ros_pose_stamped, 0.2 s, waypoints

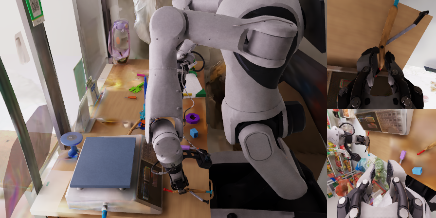R 263 92 222, 18 69 -71, 11 -73 -68, 24. L 227 388 46, -25 -2 -97, -28 96 5, 11. Camera 245 1013 825, 6 -81 -58, -100 -7 0
right_pose: {position: {x: 0.2634, y: 0.0924, z: 0.2222}, orientation: {x: -0.923, y: -0.018, z: -0.105, w: 0.369}}
right_gripper: {position: 0.0236}
left_pose: {position: {x: 0.2267, y: 0.3885, z: 0.0464}, orientation: {x: 0.141, y: -0.982, z: -0.008, w: 0.127}}
left_gripper: {position: 0.0106}

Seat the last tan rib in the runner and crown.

right_pose: {position: {x: 0.2633, y: 0.0923, z: 0.2221}, orientation: {x: -0.923, y: -0.019, z: -0.105, w: 0.369}}
right_gripper: {position: 0.0248}
left_pose: {position: {x: 0.2287, y: 0.3896, z: 0.0545}, orientation: {x: 0.141, y: -0.982, z: -0.010, w: 0.126}}
left_gripper: {position: 0.0000}
